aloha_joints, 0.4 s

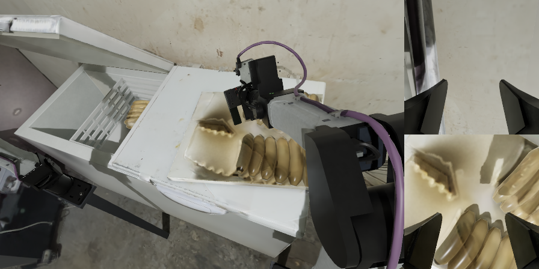R joints 30 105 70 -6 -8 -6, 409 -139 467, 58 49 -65, 64 -77 -1, 86. L joints 63 89 117 -39 29 -77, 283 710 870, 82 54 -17, 21 -1 98, 71. Camera -10 -260 980, 46 36 -81, 38 -91 -19
[1.098, 1.557, 2.039, -0.683, 0.514, -1.349, 0.81, 0.527, 1.833, 1.222, -0.103, -0.135, -0.104, 0.99]

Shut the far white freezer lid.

[1.099, 1.601, 2.013, -0.894, 0.467, -1.347, 0.80, 0.527, 1.833, 1.222, -0.103, -0.135, -0.104, 0.99]
